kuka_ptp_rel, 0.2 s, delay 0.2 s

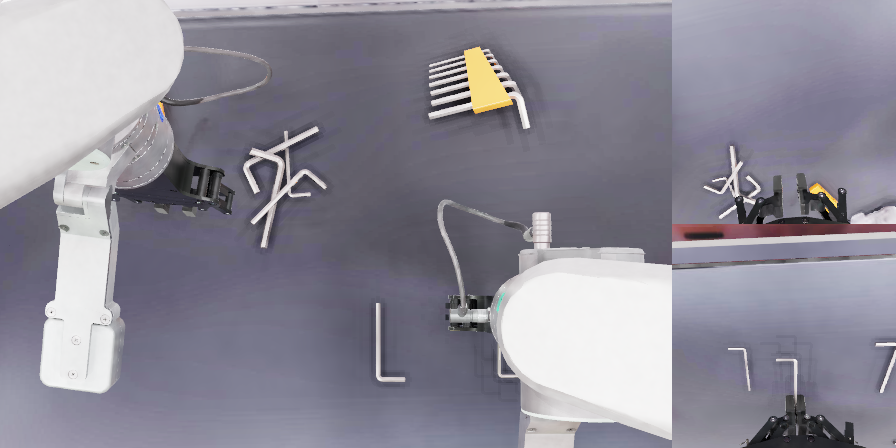R joints 82 31 -108 -101 -28 -11 63, 384 -93 29, 17 2 -99, 2 100 2, 1. L joints -105 23 135 -76 14 -44 -40, 469 154 63, 2 0 -100, 14 99 0, 14. Camera 287 4 720, 24 4 -97, -1 -100 -4

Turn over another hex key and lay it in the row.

R: PTP_REL {A1 0.49, A2 -0.59, A3 -1.63, A4 0.61, A5 0.32, A6 0.60, A7 -1.46}
R: GRIP(0.0)
L: PTP_REL {A1 1.56, A2 1.58, A3 -3.22, A4 -1.27, A5 -9.77, A6 21.81, A7 -4.34}
L: GRIP(14.7)
